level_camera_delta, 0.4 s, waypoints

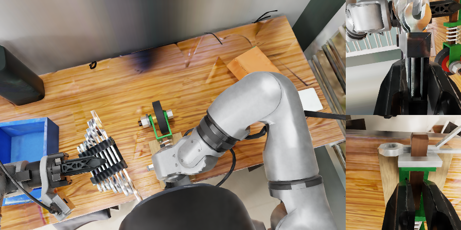R 4 652 83, 4 100 7, -95 6 -30, 12. L -137 544 85, 98 7 21, -10 99 13, 19. Camera 698, 0 95 31, 100 0 0

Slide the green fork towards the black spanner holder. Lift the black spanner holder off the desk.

R491498489498503504488 L501489502503499496481
